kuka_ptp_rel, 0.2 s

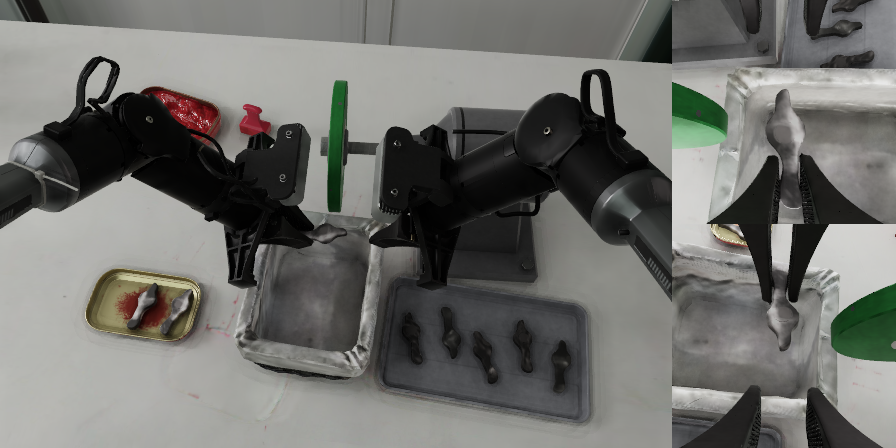R joints 19 104 -79 40 58 -94, 352 -52 164, 9 59 -80, 99 3 14, 24. L joints -23 104 -73 -46 50 94, 348 38 140, 11 -61 -79, -99 -3 -12, 11. Camera 1 -38 724, 53 6 -85, 10 -99 0

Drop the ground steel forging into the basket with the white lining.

R: GRIP(22.8)
L: PTP_REL {A1 -0.01, A2 -0.01, A3 0.08, A4 -0.01, A5 0.01, A6 0.42}
L: GRIP(0.0)
